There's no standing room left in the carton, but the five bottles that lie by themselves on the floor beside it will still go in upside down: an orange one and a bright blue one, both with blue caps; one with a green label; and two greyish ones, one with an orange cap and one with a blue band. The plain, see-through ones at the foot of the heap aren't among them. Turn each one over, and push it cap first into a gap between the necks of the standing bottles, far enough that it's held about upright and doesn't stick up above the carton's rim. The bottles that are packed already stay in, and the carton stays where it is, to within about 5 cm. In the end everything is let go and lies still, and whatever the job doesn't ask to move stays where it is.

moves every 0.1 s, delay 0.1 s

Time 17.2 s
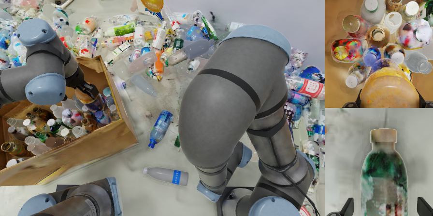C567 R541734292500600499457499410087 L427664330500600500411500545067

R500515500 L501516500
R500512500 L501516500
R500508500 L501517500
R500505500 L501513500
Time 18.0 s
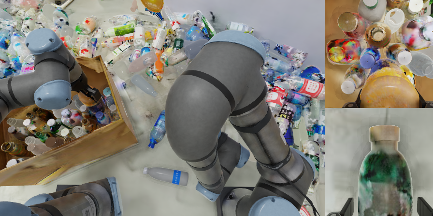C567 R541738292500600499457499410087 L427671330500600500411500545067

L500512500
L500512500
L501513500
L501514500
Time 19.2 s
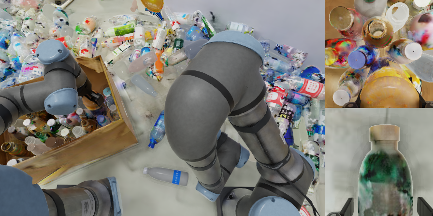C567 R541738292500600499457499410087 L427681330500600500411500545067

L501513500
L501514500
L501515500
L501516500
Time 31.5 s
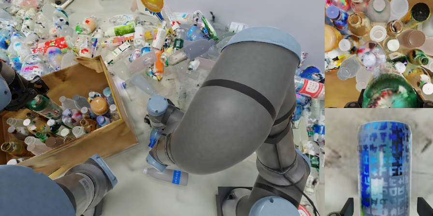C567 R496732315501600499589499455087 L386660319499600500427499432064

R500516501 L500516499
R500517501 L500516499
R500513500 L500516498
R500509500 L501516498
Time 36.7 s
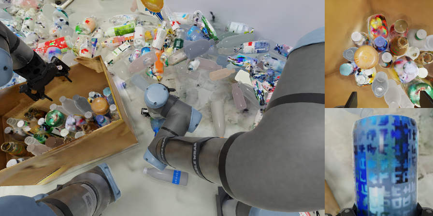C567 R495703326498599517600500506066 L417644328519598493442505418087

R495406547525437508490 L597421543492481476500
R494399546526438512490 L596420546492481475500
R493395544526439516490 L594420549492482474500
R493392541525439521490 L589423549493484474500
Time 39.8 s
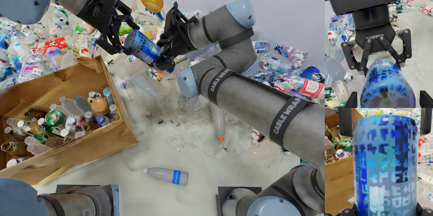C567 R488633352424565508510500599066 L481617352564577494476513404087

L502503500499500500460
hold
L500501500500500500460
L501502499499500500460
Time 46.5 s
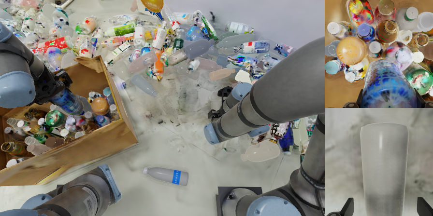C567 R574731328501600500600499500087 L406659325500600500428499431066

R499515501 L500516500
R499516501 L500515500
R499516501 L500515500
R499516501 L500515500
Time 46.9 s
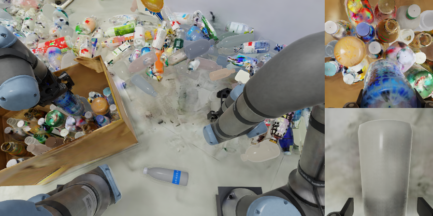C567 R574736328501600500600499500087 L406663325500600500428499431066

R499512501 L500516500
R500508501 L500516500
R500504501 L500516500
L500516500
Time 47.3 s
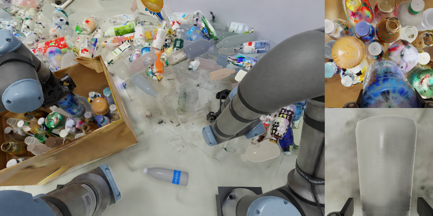C567 R574738328501600500600499500087 L406667325500600500428499431066

L500516500
L501516500
L501516500
L501516500
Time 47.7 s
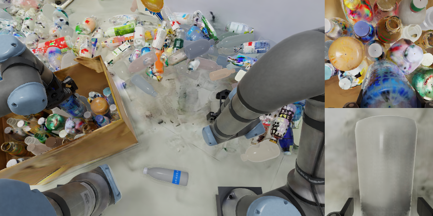C567 R574738329501600500600499500087 L406670325500600500428499431066

L500516500
L500516500
L500516500
L500516500
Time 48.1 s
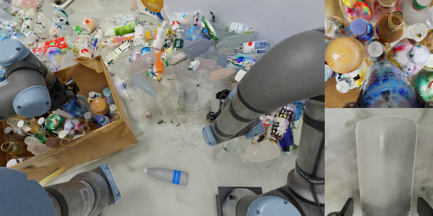C567 R574738329501600500600499500087 L406674325500600500428499431066

L500516500
L500516500
L500516500
L501516500
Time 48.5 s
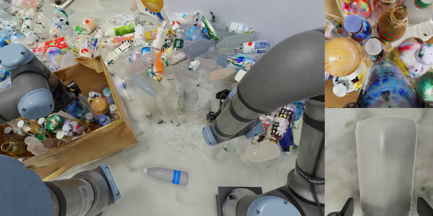C567 R574738329501600500600499500087 L406678325499600500428499431066

L501516500
L501516500
L501516500
L501516500
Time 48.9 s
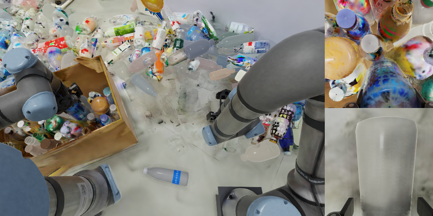C567 R574738329501600500600499500087 L406682325499600500428499431066

L501516500
L500516500
L500516500
L500516500
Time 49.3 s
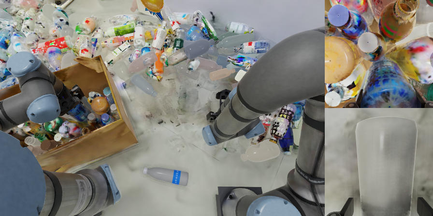C567 R574738329501600500600499500087 L406686325499600500428499431066

L501512500
L501508500
L501504500
L501502500
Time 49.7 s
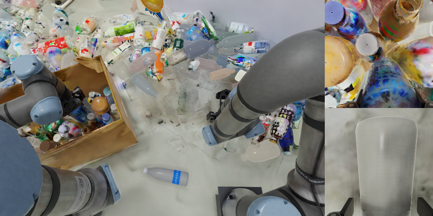C567 R574738329501600500600499500087 L406688325499600500428499431066

hold
hold
hold
R500500500500500500460 L501500500500500499521
R500499500500500500460 L501499500500500499521
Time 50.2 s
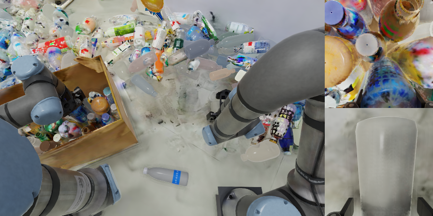C567 R574738329501600500600499500087 L406689325499600500428499431066

R500499500500500500460 L501498500500500499521
L501498500500500500521
R499498500500500500460 L500492501500500500516
R499498500500500500460 L499485501
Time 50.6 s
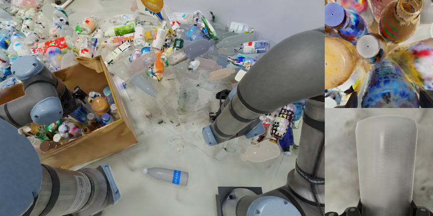C567 R574738329501600500600499500054 L406689325500600499428500431087

R499493500500500500460 L501465502
R499488501500500500460 L502446502
R496470502501498500460 L510420503501500497500
R493454503502496500490 L518401504502501495500
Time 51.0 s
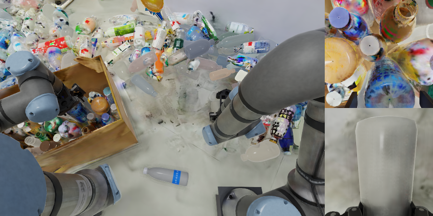C567 R574736329501600500600499500054 L407680325501600499428500431087

R479433508506489500490 L534391509503501490500
R467418512510482501490 L548387513504501486500
R448413518516472503490 L561389521504501480500
R434412522520464504490 L570392528504500475500
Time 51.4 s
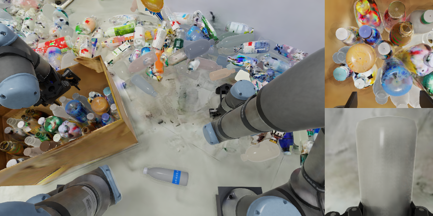C567 R569720331500600505600500510054 L415655328510600502427508432087

R422414525523459507490 L576396536503499472500
R415415526524455509490 L580400543502499469500
R412415526524455511490 L584405548499499469500
R411414525523455513490 L586410550497500469500
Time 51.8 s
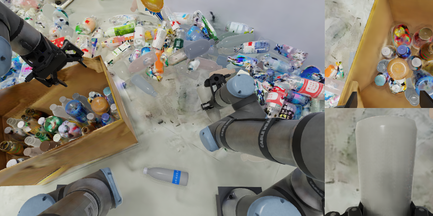C567 R547697338487596524588500547054 L436628338536593504433529432087

R412412524521456515490 L587417549494501471500
R412409524519457517490 L587424547493502473500
R413408522518458518490 L581440540492502477500
R413407521516458520490 L574455533492502481500
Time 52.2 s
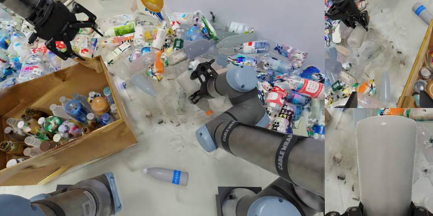C567 R529679343467590530569501572054 L454611348555584499439539431087

R414407520515459521490 L559474523494502487500
R414406519513459523490 L545489515496501491500
R420410518511461522490 L529496508498501495500
R425414516509464522490 L517500504
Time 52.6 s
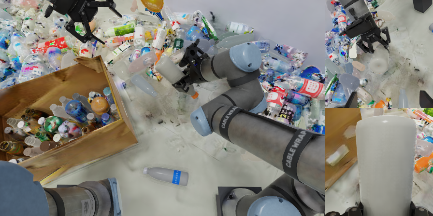C567 R506654349440577523537501593054 L468606354564577494443542430087

R435426513506469519490 L509500502
R445436511504475516490 L504500501
R459451508503482511490
R470464506502488508490
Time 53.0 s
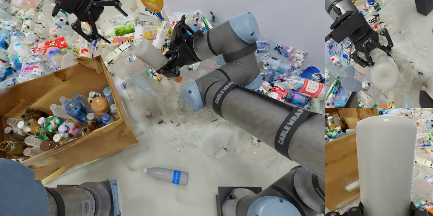C567 R493639351427567512516501599054 L470606354564576494443542430087

R481477504501493505490
R489487503501496503490
R493493502
R496497501
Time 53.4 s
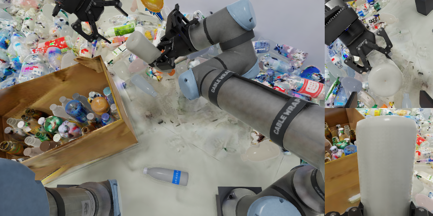C567 R488634352424564508511500599054 L470606354564576494443542430087

R498498501
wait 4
L502501499
L505503499
L513510497
L520516496
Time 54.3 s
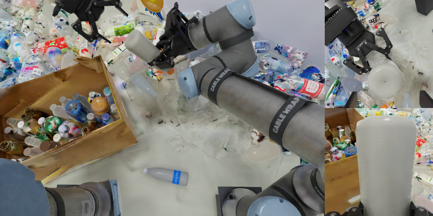C567 R488634352424564508510500599054 L471606354564577494443542430087

L526524495
L530529495
L529530495
L527529496
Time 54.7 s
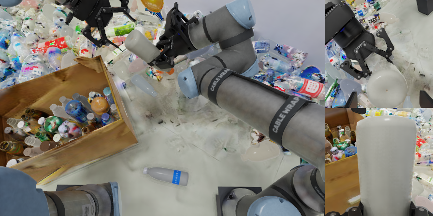C567 R488634352424564508510500599054 L477613353564577494443542430087

L521523497
L516518497
L510512498499500500460
L506507499499500500460
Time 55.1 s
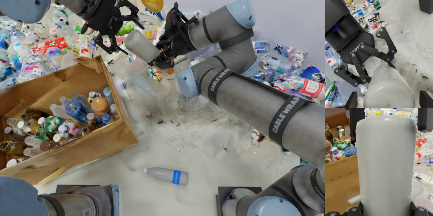C567 R488634352424564508510500599054 L481617352564577494443542430087

L503504499499500500460
L502502500
L501501500500500500460
L501501499500500500460
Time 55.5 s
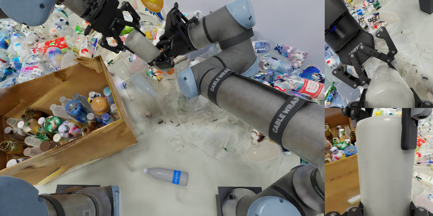C567 R488634353424564508510500599054 L482618352564577494443542430059

L501501499500500500460
R500500500500500500534 L501500499500500500460
R500499499500500500534 L500500499
R501499499500500500534
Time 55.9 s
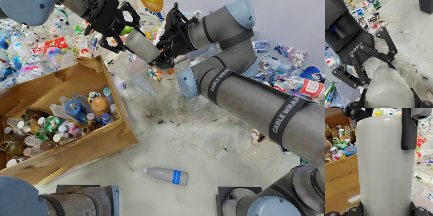C567 R488634353424564508510500599057 L482618352564577494443542430059

R501498499500500500534 L499499499
R506495499500500500526 L495495499
R511492498500500500511 L491491499
R525485492500501498500 L474479496499499501490
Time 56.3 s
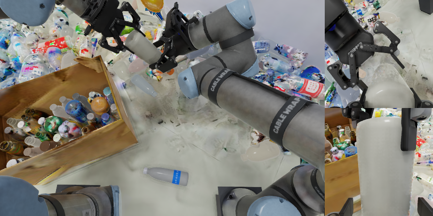C567 R488633352424564508510500599087 L481617352564577493443542430059

R538480487499501497500 L459469491499498502490
R540492472499503493500 L436462480497495503490
R538506460499504490500 L418459470496493505490
R525533444498506486500 L403462460495492507490
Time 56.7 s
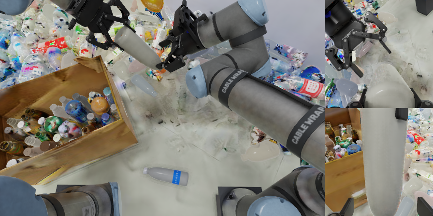C567 R496630348426567509512500599087 L470610350562578494444539427059

R512556433498507483500 L394466453494491508490
R501575424497507481500 L388475448493491511490
R494587420497507480500 L385482446493491513490
R494592416497507479500 L384494445494491517490
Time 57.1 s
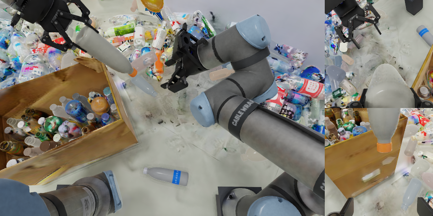C567 R498644332437577510517500599087 L444603339557582494447531422059

R495594414497506478500 L383504445496492520490
R499593411496505477500 L384516446497492524490
R503592410496504476500 L385526445498493526490
R508590407496503474500 L385532446500492528490
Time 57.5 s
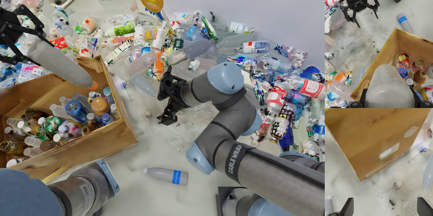C567 R496669308455589510522501598087 L412606325539592495448518417059

R511587405495501473500 L385535446501492528490
R514583401495500472500 L386540447501492528490
R517580399495499471500 L387544447501491528490
R518577403495498472500 L399554453501492524490
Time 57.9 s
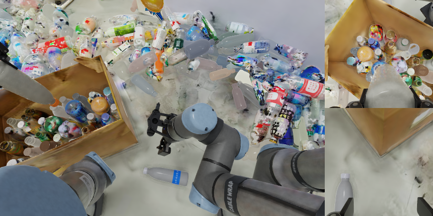C567 R498690284476597505522501597087 L385615314517598498450507413059

R518575408496498473500 L411564458501492521490
R515570427497498478500 L434567468501494516490
R513567443498498482500 L454568476500496511490
R509554463499499488500 L472557485500497507490
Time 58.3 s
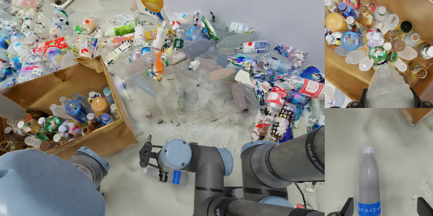C567 R501707265496600501520500598087 L367630306503600500455501411059

R506543478499499493500 L485546491500499504490
R504528488499500496500 L493531495
R502517494 L497519497
R501509497 L499510498
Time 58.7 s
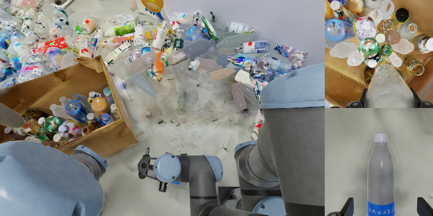C567 R502715261500600501520499598087 L364638304500600500455500411059

R501505499 L500506498
R501502500 L502505498
L502504498
L502504499
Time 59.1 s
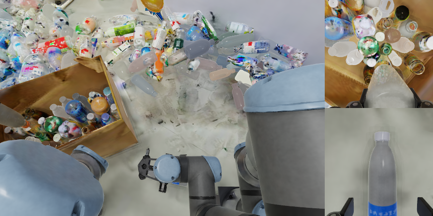C567 R503716261500600500520500598087 L363639304499600500455500411059

L502503499
L502503499
L502500498
L503496498499500498490
L504496497497500496490
L505496497496500494490
L504497497496500494490
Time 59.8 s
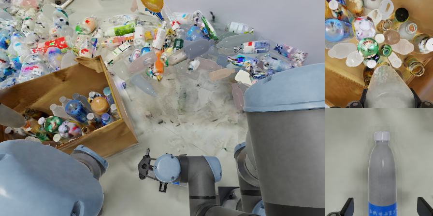C567 R503716261500600500520500598087 L364638304501600499455500411059

L504499497496500494490
L503500498497500495490
L502501499498500497490
hold
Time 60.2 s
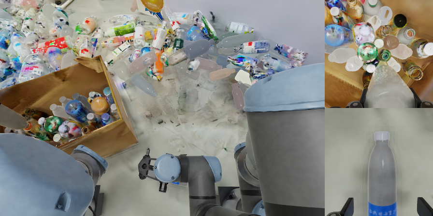C567 R503716261500600500520500598087 L365638303506600496455499411059

hold
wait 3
R500504500 L500504500
R500508500 L499507500
R500511500 L499511501
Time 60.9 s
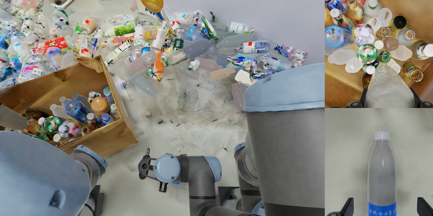C567 R503716261501600500520500598087 L365638303507600495455499411059

R500513500 L499514500501500500490
R500514500 L499516500
R500515500 L500516500
R500515500 L500517500
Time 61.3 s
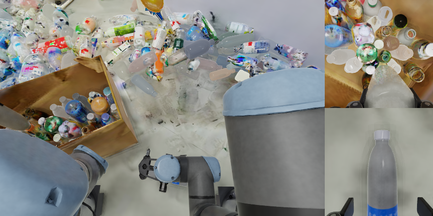C567 R503720261501600500520500598087 L365642303507600496455499411059

R500516500 L500517500
R500516500 L500517500
R500516500 L500517500
R500515500 L500516500
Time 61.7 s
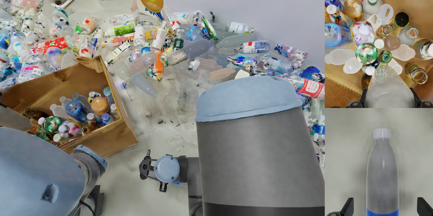C567 R503723261501600500520500598087 L365645303507600496455499411059

R499515500 L500516500
R499515500 L500516500
R499515500 L500517500
R499516500 L500517500
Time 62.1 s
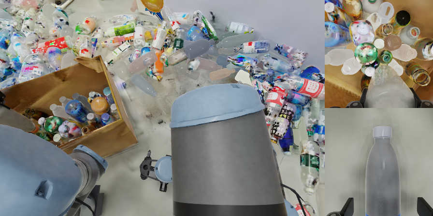C567 R503728261501600500520500598087 L365650303507600496455499411059

R499516500 L501517500
R499516500 L501517500
R499516500 L501517500
R499515500 L502517501
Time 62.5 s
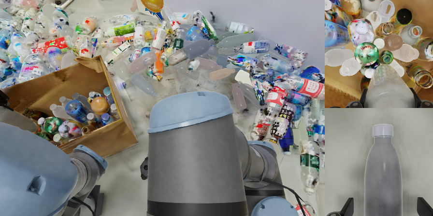C567 R503731261501600500520500598087 L365653303507600496455499411059

R499515500 L502517501
R499515500 L502516501
R499516500 L503516501
R499516500 L503516501
